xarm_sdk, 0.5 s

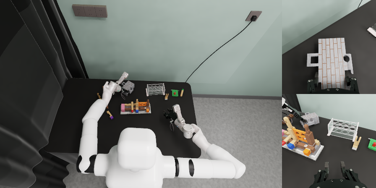R 452 -227 141, 79 45 -42, 50 -87 0, 29. L 698 132 53, 50 -31 -81, -53 -85 0, 62. Camera -137 -11 1309, 53 0 -85, 3 -100 3
right.set_servo_cartesian([451.6, -227.2, 141.3, -179.6, -64.9, 29.4])
right.set_gripper_position(352)
left.set_servo_cartesian([697.7, 131.7, 53.0, -180.0, -36.0, -32.0])
left.set_gripper_position(741)

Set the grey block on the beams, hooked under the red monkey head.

right.set_servo_cartesian([451.6, -227.2, 141.3, -179.8, -64.9, 29.4])
right.set_gripper_position(364)
left.set_servo_cartesian([692.8, 132.1, 66.1, -180.0, -36.0, -31.9])
left.set_gripper_position(254)
